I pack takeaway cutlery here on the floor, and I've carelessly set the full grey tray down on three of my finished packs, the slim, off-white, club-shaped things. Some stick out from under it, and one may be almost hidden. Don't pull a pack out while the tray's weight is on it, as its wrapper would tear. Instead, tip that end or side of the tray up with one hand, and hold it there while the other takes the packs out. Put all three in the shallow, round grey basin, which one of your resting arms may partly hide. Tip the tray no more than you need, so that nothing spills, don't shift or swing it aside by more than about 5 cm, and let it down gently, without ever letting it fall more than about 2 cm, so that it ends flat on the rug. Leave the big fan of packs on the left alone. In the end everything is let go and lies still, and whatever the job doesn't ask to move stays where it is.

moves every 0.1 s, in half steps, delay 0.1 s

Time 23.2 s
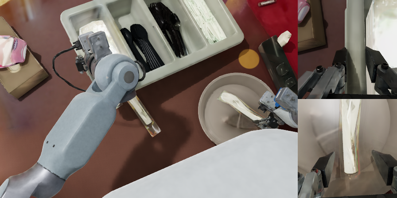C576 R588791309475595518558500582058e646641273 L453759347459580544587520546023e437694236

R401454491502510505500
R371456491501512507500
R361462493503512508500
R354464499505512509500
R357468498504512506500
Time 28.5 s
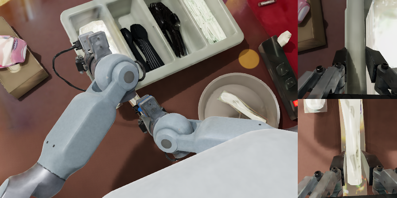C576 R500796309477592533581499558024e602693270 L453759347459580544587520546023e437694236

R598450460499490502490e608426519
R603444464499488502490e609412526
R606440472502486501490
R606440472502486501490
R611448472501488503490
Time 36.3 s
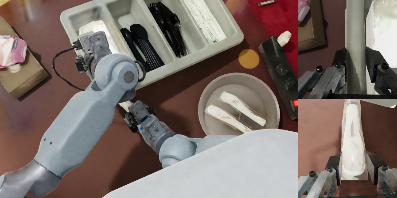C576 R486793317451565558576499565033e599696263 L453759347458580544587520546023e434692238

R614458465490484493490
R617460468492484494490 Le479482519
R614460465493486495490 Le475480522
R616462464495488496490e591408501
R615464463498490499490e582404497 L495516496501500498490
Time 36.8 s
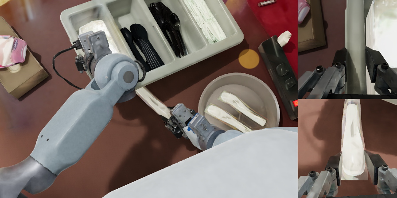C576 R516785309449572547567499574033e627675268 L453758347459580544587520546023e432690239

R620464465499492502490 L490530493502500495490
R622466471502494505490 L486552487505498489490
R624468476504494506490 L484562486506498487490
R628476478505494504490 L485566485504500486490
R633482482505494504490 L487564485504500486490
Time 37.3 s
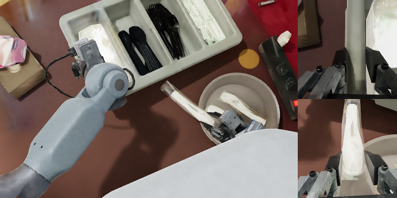C576 R546775303443568546563500578033e642652270 L450768347464580548588511546023e429691235

R633498486503494503490 L489558486505500489490
R636514490501494498490e513456499 L490554487504498491490
R620538496495494491490e508480492 L494546489501498492490
R602554501492494488490 L494540489501500492490
R566558509494494489490 L495530491501500494490
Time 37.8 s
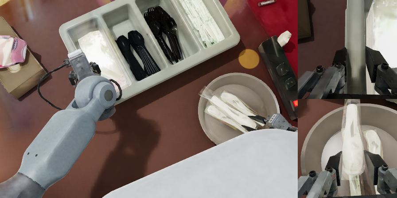C576 R576778301441568542558501581033e646640272 L448779345471581551589502546023e427691231

R542560510494496489490 L497524492502498496490
R518546510497498492490 L498514495
R508534508 L500508496
R498518504
R499506502
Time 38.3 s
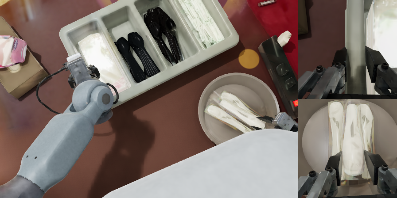C576 R584789302444574538556500583033e645645270 L447783345473581552589500547023e427691230

hold
hold
hold
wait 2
R497498501498500499528 L499500497499500497523
R497498501498500499528 L499500497498500499523
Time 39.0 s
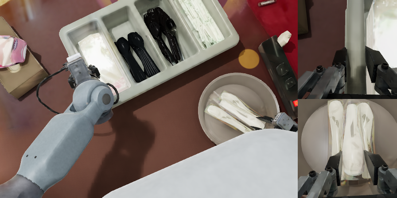C576 R584790302445574538556500583034e645645270 L447783345473581552588499547024e427691230

R497482501500500500525 L499482497500500500521
R498468499500500500509 L503468497500502500507
R502442496 L508438492
R498422495 L510418487
R497422492 L518414484
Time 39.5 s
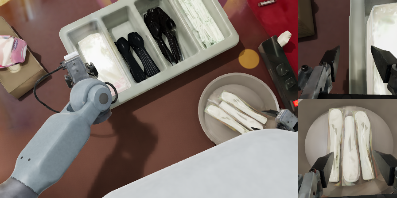C576 R585781303445574539556499583059e646638274 L447774343472581551588501547045e424690228

R493430490 L523426477
R496448489 L521452472e499506473
R496464489 L520470474e504508476
R498484490 L513488481
R500494491 L506496492
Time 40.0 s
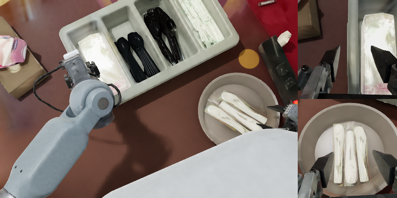C576 R584768303444574538556499583059e646624281 L450760338473581552588500547045e421689224

R501500494 L500502496
R502502495 L500504496
R502502495 L500504496
R502502496 L500502496
R502502496
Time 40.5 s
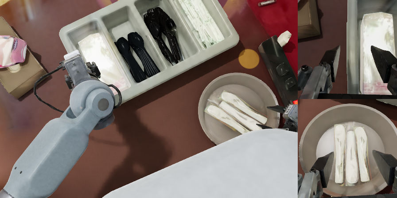C576 R584767303444574538556500583059e646624282 L451760338473581552589499546045e421689223

hold
hold
hold
hold
hold
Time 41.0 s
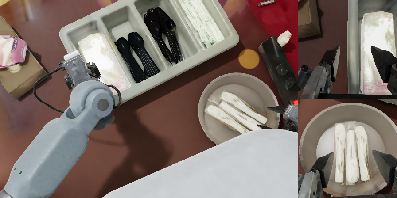C576 R584767302445574538556500583059e646624282 L451760338473581552589499546045e421689223

hold
hold
hold
hold
hold
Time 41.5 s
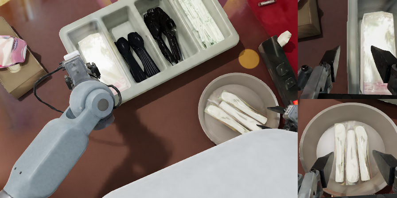C576 R584767302445574538556500583059e646624282 L451760338473581552589499546045e421689223

hold
hold
hold
hold
hold
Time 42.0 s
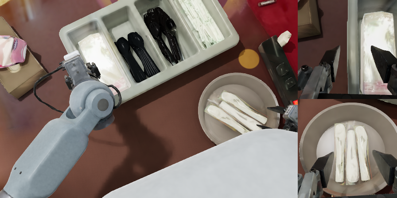C576 R584767302445574538556500583059e646624282 L451760338473581552589499546045e421689223

done
